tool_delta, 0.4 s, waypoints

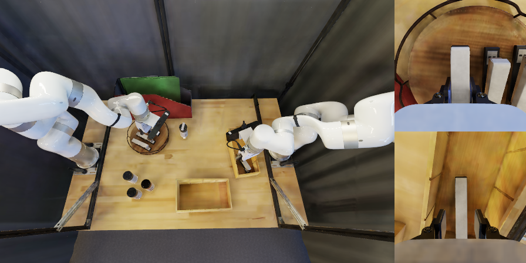R 247 904 282, 0 100 0, 92 0 40, 39. L -273 939 455, 0 100 0, -47 0 -88, 23. Camera 1002, 0 90 43, 100 0 0

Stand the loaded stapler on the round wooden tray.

R500500500500500500499 L498501521500499500512
